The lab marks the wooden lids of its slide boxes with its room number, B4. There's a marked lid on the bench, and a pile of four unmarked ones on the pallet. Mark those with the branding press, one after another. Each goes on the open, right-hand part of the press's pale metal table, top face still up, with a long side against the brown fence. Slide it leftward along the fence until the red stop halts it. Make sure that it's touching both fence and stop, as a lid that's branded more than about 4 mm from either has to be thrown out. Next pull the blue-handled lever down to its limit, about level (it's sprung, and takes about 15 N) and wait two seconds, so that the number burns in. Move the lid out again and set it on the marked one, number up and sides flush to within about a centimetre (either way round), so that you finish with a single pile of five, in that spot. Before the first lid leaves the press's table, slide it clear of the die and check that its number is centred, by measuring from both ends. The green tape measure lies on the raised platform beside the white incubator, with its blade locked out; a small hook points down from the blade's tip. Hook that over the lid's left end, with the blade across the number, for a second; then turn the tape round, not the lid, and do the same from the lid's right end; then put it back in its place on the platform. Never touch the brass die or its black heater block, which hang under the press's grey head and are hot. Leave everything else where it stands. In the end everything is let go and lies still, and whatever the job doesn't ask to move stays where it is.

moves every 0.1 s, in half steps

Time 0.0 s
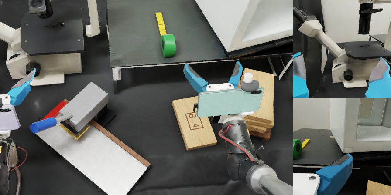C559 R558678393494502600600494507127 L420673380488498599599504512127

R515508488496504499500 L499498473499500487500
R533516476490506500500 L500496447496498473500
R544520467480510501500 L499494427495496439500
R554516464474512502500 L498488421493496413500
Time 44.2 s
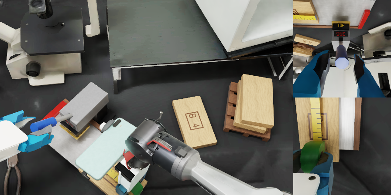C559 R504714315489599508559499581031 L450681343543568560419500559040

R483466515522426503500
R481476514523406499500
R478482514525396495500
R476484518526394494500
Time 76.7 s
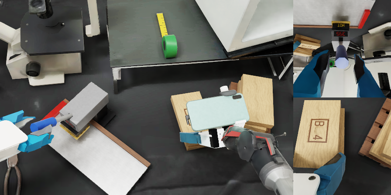C559 R554717356487583554597500523094 L450681343543568560419500559040

R504482519507502500490
R503486514
R502492508
R502494504
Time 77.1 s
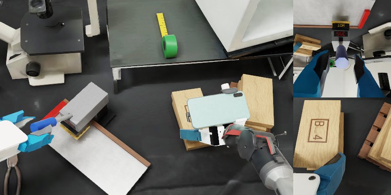C559 R554716357487582556598500522094 L450681343543568560419500559040

R502496504
R502496504
R502496504
R502496504
R502496504
R502496504
R502496504
R502496504
R507504500503498499490
R514514497
R519524493503496499490
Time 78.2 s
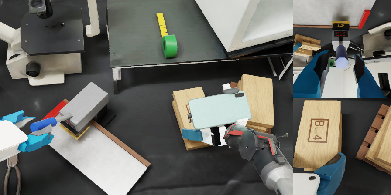C559 R556716358487581558597499523094 L450681343543568560419500559040

R518530488503496499490
R511532488
R507532490500496500490
R502532494
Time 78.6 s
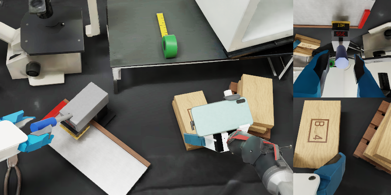C559 R558721357486580559597498525094 L450681343543568560419500559040

R499532494496500502490
R497524493
R496516492
R498516489
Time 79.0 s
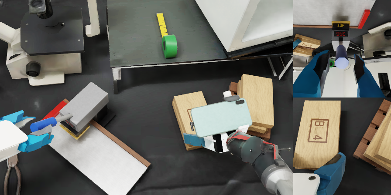C559 R558722358486580559597498525094 L450681343543568560419500559040

R498516489
R496516488
R496516488
R496516488
R496516488
R496516488
R496516488
